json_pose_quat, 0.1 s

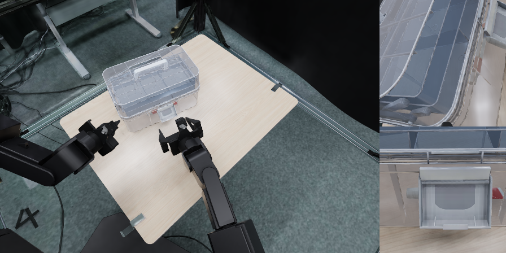R 498 78 95, 55 79 -27, 82 -57 1, 99. L 391 215 172, 93 0 -38, -23 -79 -57, 0. Camera 182 -137 744, 45 22 -86, 45 -89 0
{"right": {"position": [0.498, 0.078, 0.095], "rotation": [0.277, -0.706, -0.371, -0.537], "gripper": 0.099}, "left": {"position": [0.391, 0.215, 0.172], "rotation": [0.181, -0.785, 0.269, -0.528], "gripper": 0.000}}

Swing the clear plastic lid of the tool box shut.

{"right": {"position": [0.498, 0.080, 0.104], "rotation": [0.284, -0.700, -0.365, -0.543], "gripper": 0.100}}
